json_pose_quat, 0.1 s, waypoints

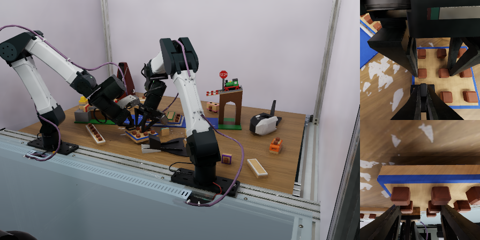R 206 40 41, -43 25 -86, -50 -87 0, 45. L 183 71 58, 61 -32 -73, -49 -87 -3, 5. Camera -722 -550 503, 85 38 -37, 41 -91 0
{"right": {"position": [0.206, 0.040, 0.041], "rotation": [0.069, -0.933, 0.248, 0.251], "gripper": 0.045}, "left": {"position": [0.183, 0.071, 0.058], "rotation": [0.083, 0.897, -0.241, 0.361], "gripper": 0.005}}

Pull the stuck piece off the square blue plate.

{"right": {"position": [0.207, 0.040, 0.041], "rotation": [0.066, -0.934, 0.244, 0.252], "gripper": 0.032}, "left": {"position": [0.183, 0.071, 0.059], "rotation": [0.082, 0.897, -0.240, 0.363], "gripper": 0.000}}
